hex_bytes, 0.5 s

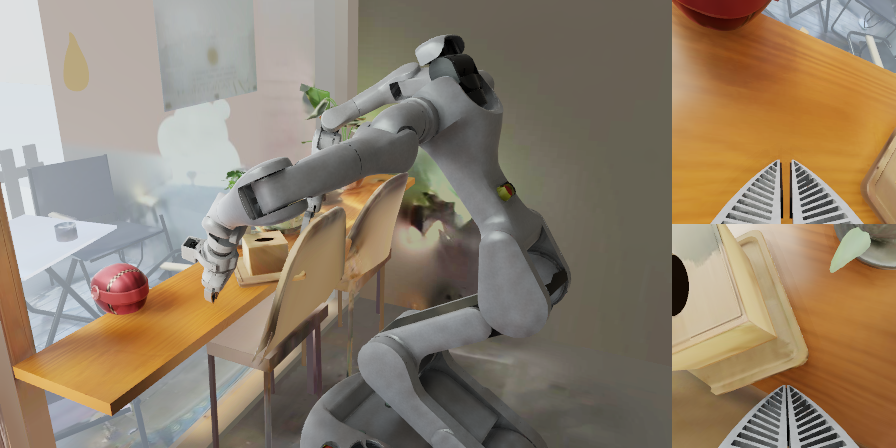R -112 679 1677, -24 95 -19, 3 20 98, 0. L -332 704 1354, -26 82 51, 34 -42 84, 8. Base. Camera 728, 0 34 94, 100 0 0

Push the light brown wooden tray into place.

7F480B8218047F981AFFF7F87FA8077FB7F57F9F06800800800
